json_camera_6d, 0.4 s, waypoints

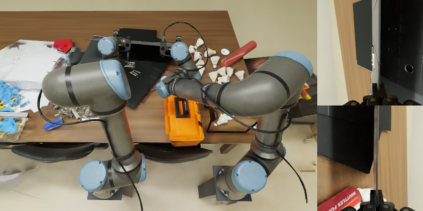R 105 -336 1076, 3 -36 93, 7 -93 -37, 4. L -237 -375 1103, 0 -36 93, -8 93 36, 3. Camera 993, -1 -48 -88
{"right": {"position": [0.105, -0.336, 1.076], "rotation": [-0.997, -0.077, 0.006, 0.069, -0.928, -0.366], "gripper": 0.004}, "left": {"position": [-0.237, -0.375, 1.103], "rotation": [0.997, 0.070, 0.032, -0.077, 0.929, 0.362], "gripper": 0.003}}

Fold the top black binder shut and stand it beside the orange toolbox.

{"right": {"position": [0.100, -0.340, 1.060], "rotation": [-0.997, -0.077, 0.007, 0.069, -0.928, -0.366], "gripper": 0.000}, "left": {"position": [-0.242, -0.379, 1.086], "rotation": [0.997, 0.070, 0.032, -0.077, 0.930, 0.361], "gripper": 0.000}}
